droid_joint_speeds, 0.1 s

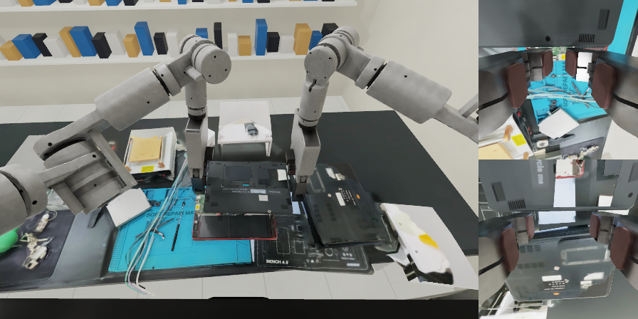R joints -11 82 19 -63 70 103 -39, 507 -195 111, 0 -7 -100, 100 -5 0, 97. L joints -149 -107 145 -57 -47 114 31, 492 134 112, -18 7 -98, -98 3 18, 29. Torso joints 338. Base. Camera 62 1 786, 64 0 -77, 0 -100 0

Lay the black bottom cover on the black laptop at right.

[-0.01, 0.00, 0.00, 0.00, 0.00, -0.01, 0.00, 0.05, 0.00, 0.00, 0.00, 0.00, 0.00, 0.00, 0.00, 0.72, 0.000, 0.000, 0.000, -0.03]
